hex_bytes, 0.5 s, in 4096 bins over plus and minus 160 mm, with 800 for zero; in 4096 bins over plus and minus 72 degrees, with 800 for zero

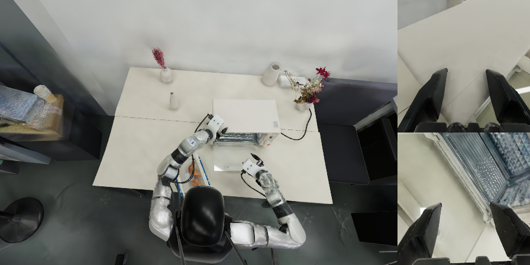R 250 881 263, -30 55 78, 57 -56 60, 52. L 123 787 397, 64 45 63, 70 1 -71, 42. Camera 980, 2 91 42, 100 -2 0

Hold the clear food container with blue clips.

92B82E6E09A576E9335AA8DD7E75DB7B17BC8267C3
